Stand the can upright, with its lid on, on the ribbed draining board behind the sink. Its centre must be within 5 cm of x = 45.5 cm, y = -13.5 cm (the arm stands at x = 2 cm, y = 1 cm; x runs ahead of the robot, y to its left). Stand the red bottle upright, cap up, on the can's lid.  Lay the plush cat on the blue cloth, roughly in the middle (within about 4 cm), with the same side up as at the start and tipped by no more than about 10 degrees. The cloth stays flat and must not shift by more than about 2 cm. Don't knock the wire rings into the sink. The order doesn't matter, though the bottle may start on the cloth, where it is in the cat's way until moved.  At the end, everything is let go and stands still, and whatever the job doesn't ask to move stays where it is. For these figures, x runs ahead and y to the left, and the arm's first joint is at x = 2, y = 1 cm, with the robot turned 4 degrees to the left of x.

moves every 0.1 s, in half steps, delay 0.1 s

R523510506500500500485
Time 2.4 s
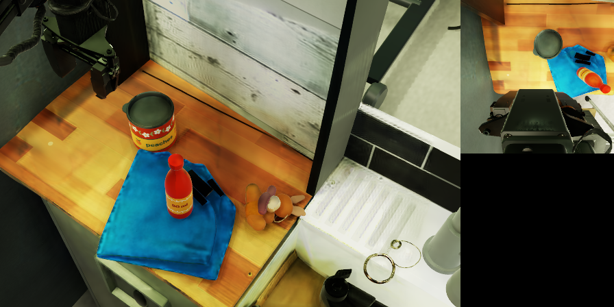C554 R459618366496600495418500557049

R544516516504498500485
R560528521504500498492
R572532524506504498500
R568532520
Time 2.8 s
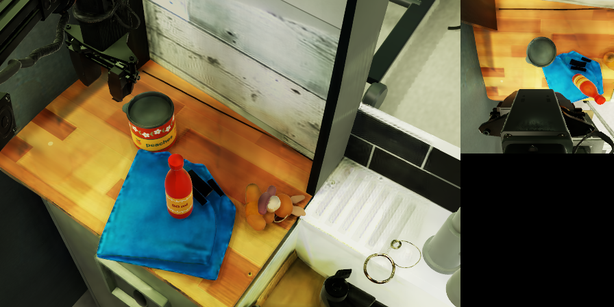C554 R466622368497600494418500557035

R560536517
R547538514504502498500
R537536513
R529526512
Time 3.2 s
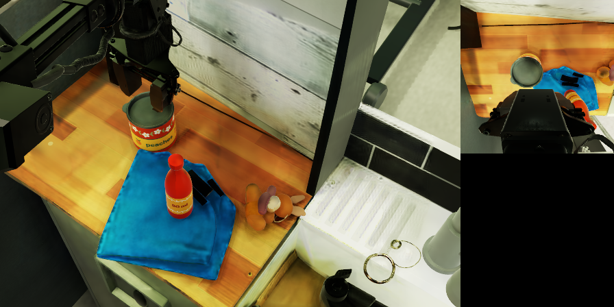C554 R475630370497600495419501559035

R519524508
R511522507
R504518506
R504514506
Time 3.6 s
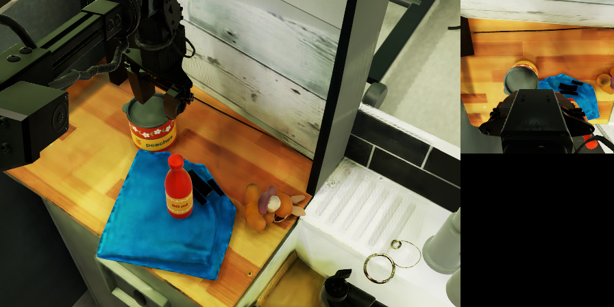C554 R478634371498600496420501560035

R504516504
R502514506504498498500
R504514504
R502508506
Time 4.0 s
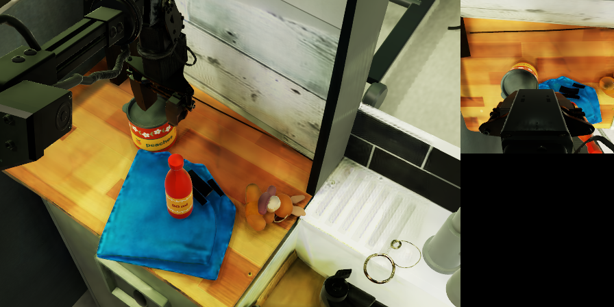C554 R478637371498600496420501559035

R502506504
R502500506
R502498506
R502500506
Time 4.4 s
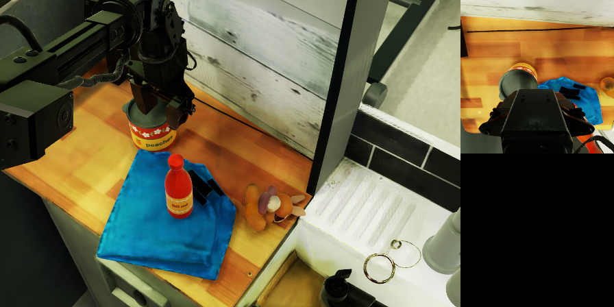C554 R478638371499600496419501559035

R503498508
R501498506
hold
hold
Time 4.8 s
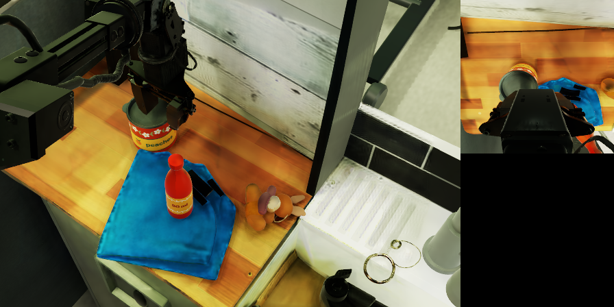C554 R478638371499600497419501559035

hold
R500506502502498500500
R500512504
R500514502
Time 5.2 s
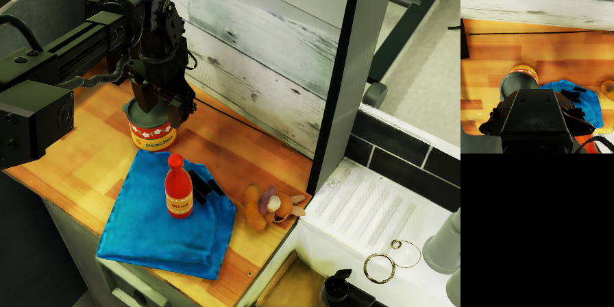C554 R479639372499600498419500558035

R498516500
R496514500
R498512500
R498506500500500500465
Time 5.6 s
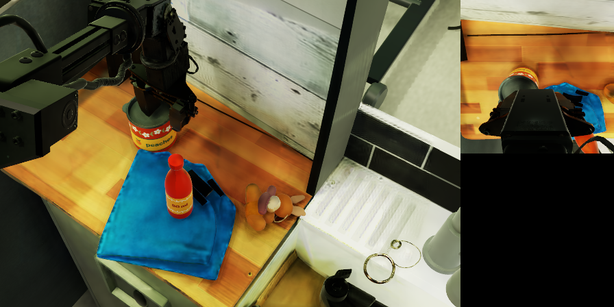C554 R479641372499600499419500558035

R498504498500500500465
R496502498500500500479
R496502498500500502492
R496500498500500502492
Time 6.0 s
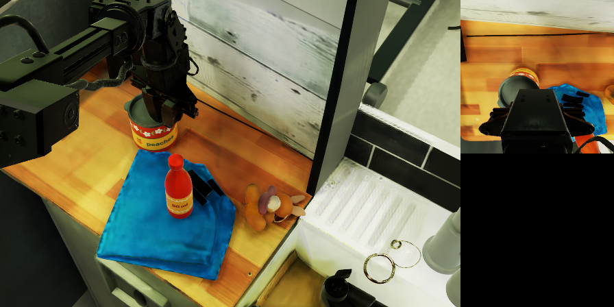C554 R479642373500600499419500558008

R498500498498500500492
R500486498
R500468500
R498446500
R500430502
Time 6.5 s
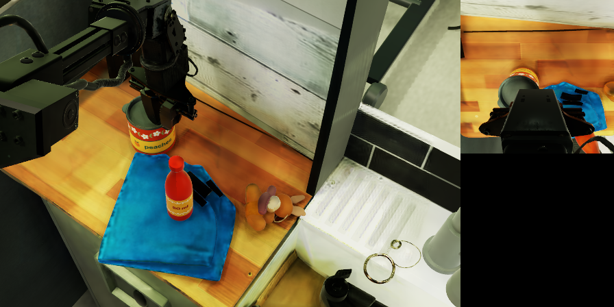C554 R478640371498600496419501558008

R501446506
R500472504
R500488502
R500492500
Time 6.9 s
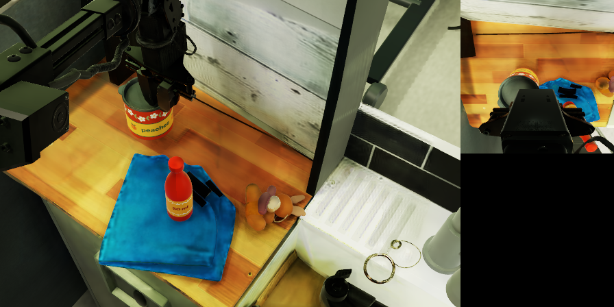C554 R478633372499600497419501558008

R500492502
R500492502
R500494500
R500496500
hold
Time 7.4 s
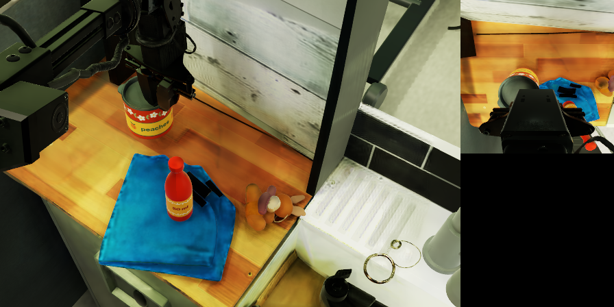C554 R478633372499600497419501558008

hold
hold
R523496486
R546490474
R561488459
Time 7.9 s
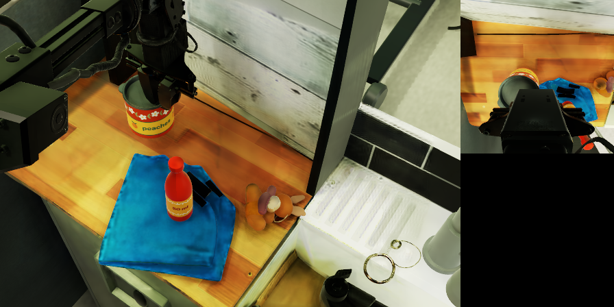C554 R480631371499600498418500557008

R570490448
R564492448
R562490447
R561490443
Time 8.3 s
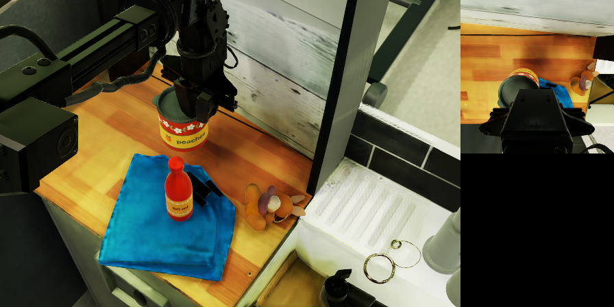C554 R490629364499600498418500557008

R559490441
R541496458
R543496458
R548496450
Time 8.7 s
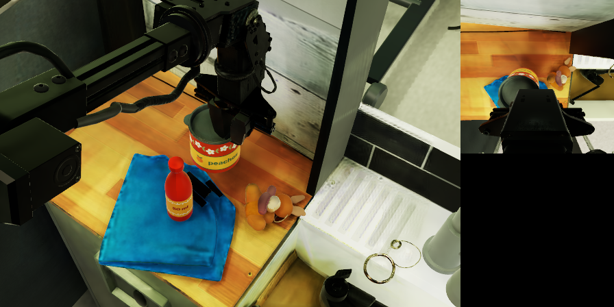C554 R501627354499600498418501557008

R557494441
R539498459502506500492
R541498460502506500492
R550498456
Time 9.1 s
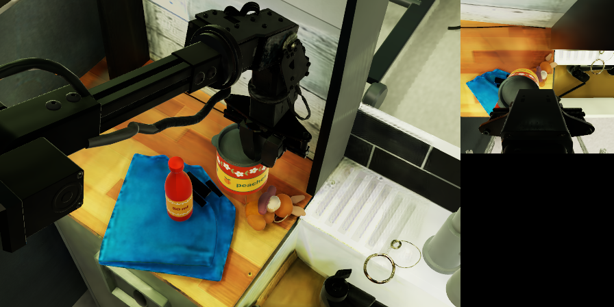C554 R508626346499600498418501557008

R562498449
R543502460500508502492
R548506470500508502492
R560510475
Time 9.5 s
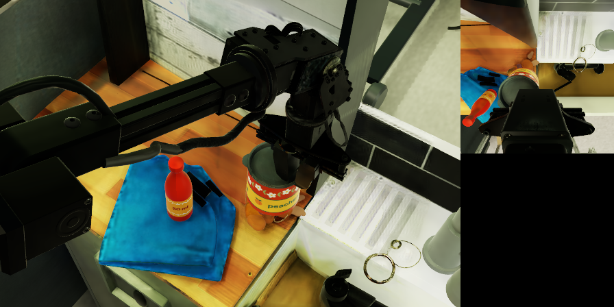C554 R516625339500600499418501558008

R572514472
R577522483
R574526500
R573532510
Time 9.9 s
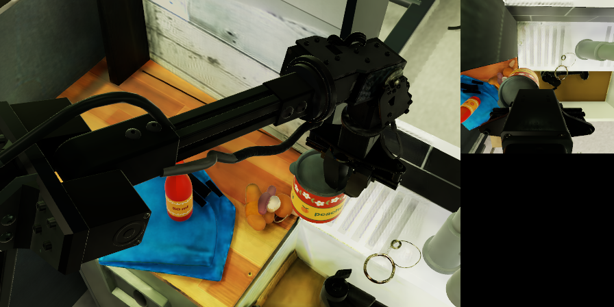C554 R531625337501600499419501558008

R543528504
R537536513
R542534527
R543538531
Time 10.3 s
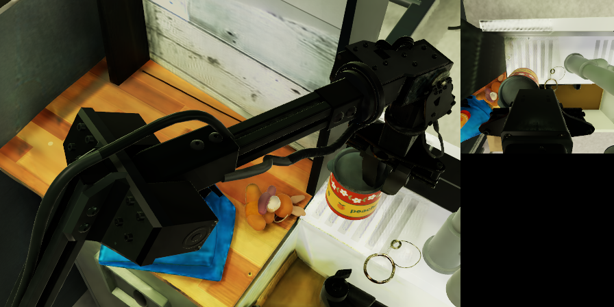C554 R541628340500600499419501559008

R526538518
R513540509
R505540508
R504534506
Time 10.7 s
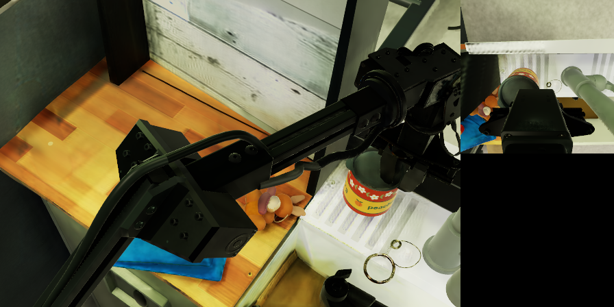C554 R546634343499600498419500559008

R502530506
R504526506
R502522506
R500522504
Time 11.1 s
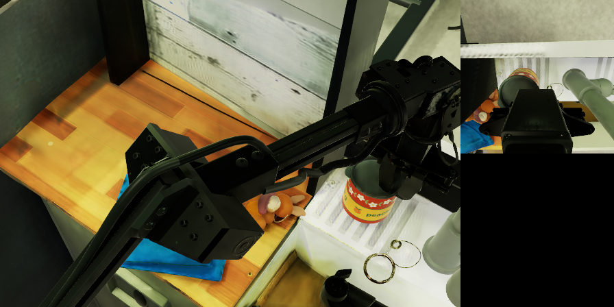C554 R546638343498600498419500559008

R500522504
R500522502
R498522502
R498516502502500502522
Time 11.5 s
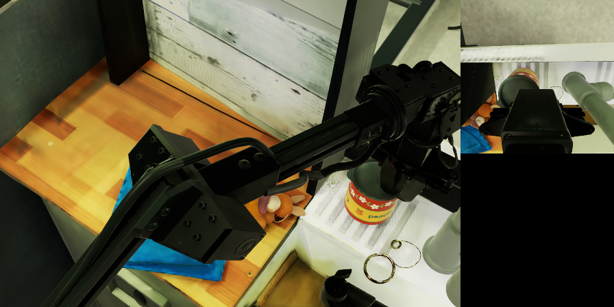C554 R547640344500600499419500559008

R498512502502500502522
R500508500500500500517
R498510502
R498508502
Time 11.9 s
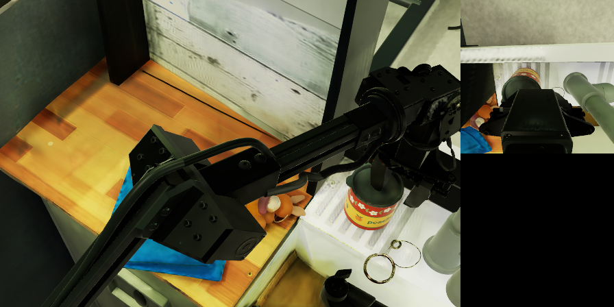C554 R547640344499600499419500559029

R498510502
R500508500
R500504500
R500504500
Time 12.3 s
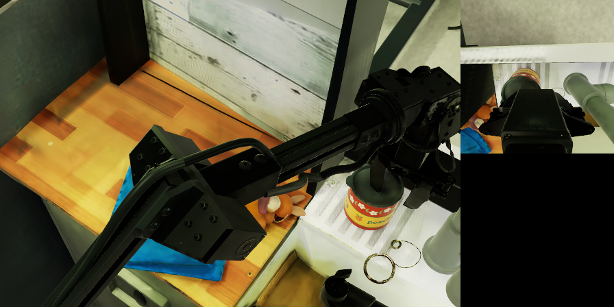C554 R547641344499600499419500559029

hold
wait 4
R502472502
R502446504
R483432491506498498510
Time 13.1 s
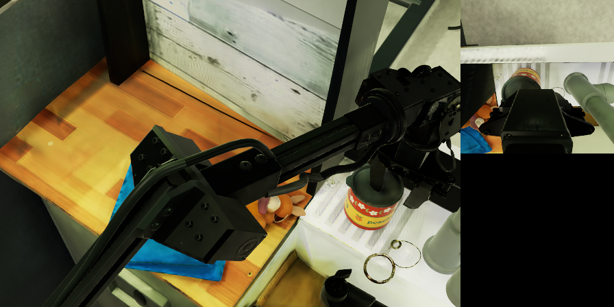C554 R547639344498600499419499559029

R464432477509498493510
R447432472511498491506
R442436479513496489500
R440442479513496489500
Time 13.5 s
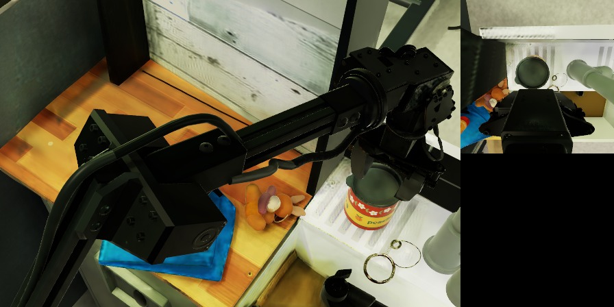C554 R539630341501600504419499558039

R461460487507498493500
R457464494507498491500
R441470493511498491500
R425466494511496493500
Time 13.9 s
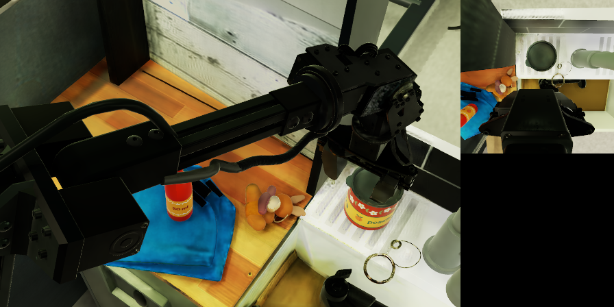C554 R530624337505599509418499558039

R452468502507496493500
R452472504507496493500
R436474503509496493500
R424472502511496493500
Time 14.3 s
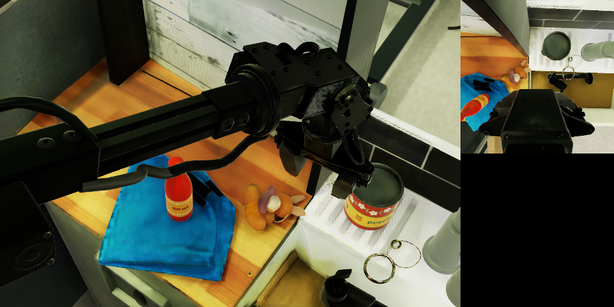C554 R521621336509599513417500556039

R448474506509496493500
R447478509509496493500
R435482510511496493500
R419480511511494493500
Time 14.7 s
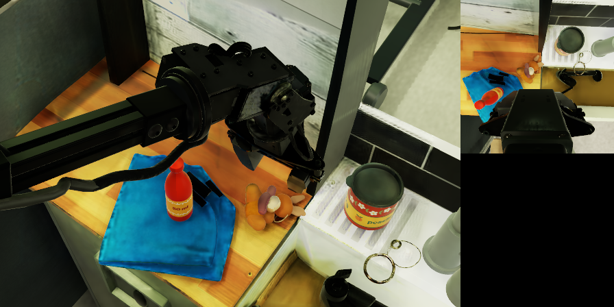C554 R509618336512597520416500555039

R445480511509494493500
R445486513507492493500
R435492512509496493500
R419494513509494493500
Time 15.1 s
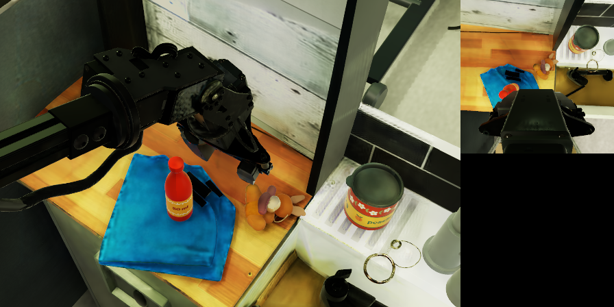C554 R497616337515595526416498555039

R445490513507492493500
R453498514507490493500
R455508514508494495500
R453510512506494496500
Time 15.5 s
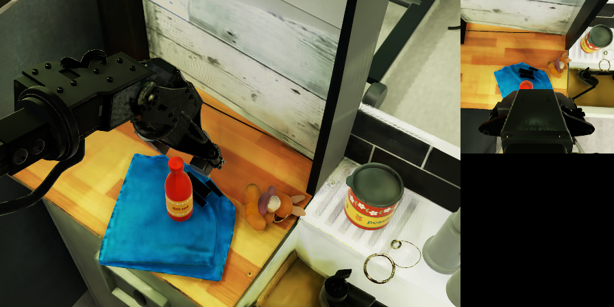C554 R487616340518593531415499553039

R465506509504494496500
R479510510504494498500
R493516509
R499514508
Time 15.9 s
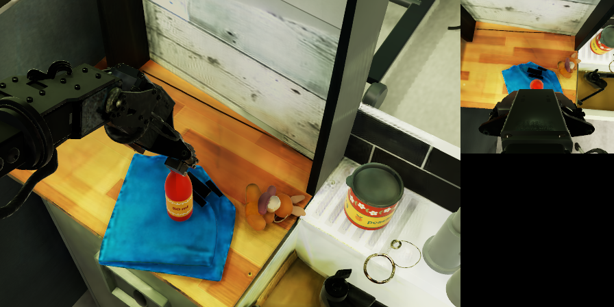C554 R482618342520592535414499551039

R499516506
R498518504500498498500
R498518504
R498516504
